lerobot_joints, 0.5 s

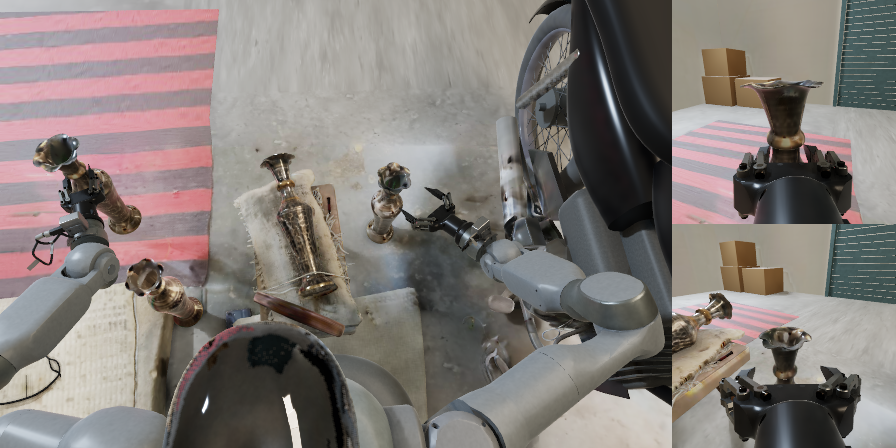R joints -153 -30 70 79 90 34 -17, 596 -287 360, 73 59 -33, 63 -78 0, 96. L joints 18 -14 40 -92 -85 -17 -37, 634 557 477, 90 37 -22, 38 -92 0, 50. Camera 43 -43 1472, 40 -3 -92, -3 -100 1
{"right_j1.pos": -153.2, "right_j2.pos": -30.0, "right_j3.pos": 69.8, "right_j4.pos": 79.0, "right_j5.pos": 90.1, "right_j6.pos": 34.1, "right_j7.pos": -16.7, "right_grip.pos": 99, "left_j1.pos": 17.9, "left_j2.pos": -14.3, "left_j3.pos": 40.2, "left_j4.pos": -91.9, "left_j5.pos": -85.1, "left_j6.pos": -17.0, "left_j7.pos": -37.1, "left_grip.pos": 51}

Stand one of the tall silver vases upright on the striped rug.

{"right_j1.pos": -154.5, "right_j2.pos": -29.3, "right_j3.pos": 71.7, "right_j4.pos": 79.2, "right_j5.pos": 88.9, "right_j6.pos": 32.9, "right_j7.pos": -16.7, "right_grip.pos": 100, "left_j1.pos": 21.5, "left_j2.pos": -16.4, "left_j3.pos": 41.6, "left_j4.pos": -81.6, "left_j5.pos": -86.8, "left_j6.pos": -23.2, "left_j7.pos": -31.6, "left_grip.pos": 9}
